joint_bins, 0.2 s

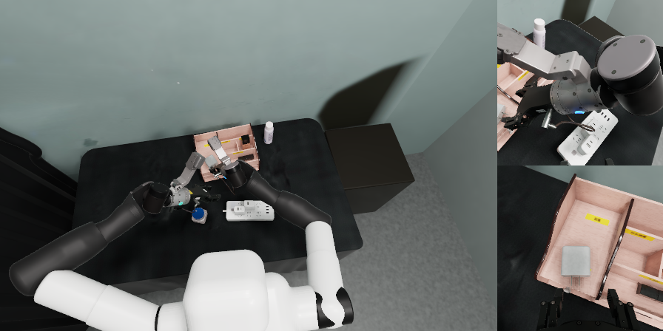R joints 59 13 -62 -74 84 50 -41, 584 63 148, 57 30 -77, 47 -88 0, 58. L joints -125 57 128 -117 -113 33 -3, 412 79 262, 30 -59 -75, -74 -64 21, 49. Camera 24 -38 1240, 45 -2 -89, -9 -100 -2

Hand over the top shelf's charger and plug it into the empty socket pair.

129 123 127 132 128 127 126 199 129 130 125 134 136 134 114 169
